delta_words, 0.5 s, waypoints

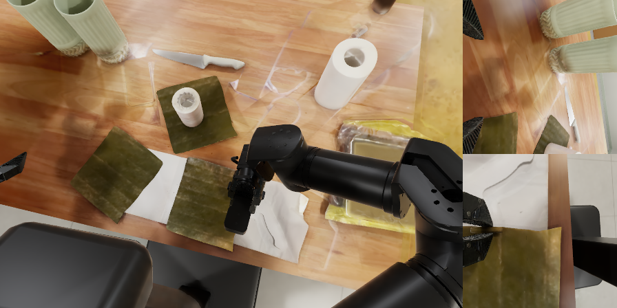R -4 830 45, -9 95 -31, -96 0 28, 8. L -573 703 215, 45 59 68, 83 1 -56, 95. Camera 853, -4 97 24, 100 4 0

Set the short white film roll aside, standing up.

R up 1 away 1 tipaway 0 open 18
